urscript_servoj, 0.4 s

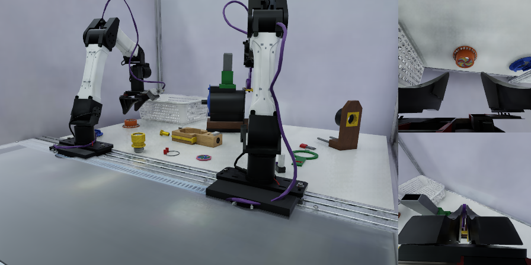R joints 22 110 86 21 -6 0, 550 -60 284, 88 47 -5, 47 -88 0, 8. L joints 14 114 89 -64 0 95, 358 434 78, 1 1 -100, -99 -16 -2, 86. Camera -598 -497 284, 83 50 -23, 51 -86 0
servoj([0.3783, 1.9159, 1.5076, 0.3597, -0.1088, -0.0077]) # right
rq_move(231) # right
servoj([0.2448, 1.9826, 1.5476, -1.1244, 0.0008, 1.6624]) # left
rq_move(2) # left

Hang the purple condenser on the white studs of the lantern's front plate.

servoj([0.3781, 1.9351, 1.4643, 0.4338, -0.1089, -0.0008]) # right
rq_move(255) # right
rq_move(0) # left
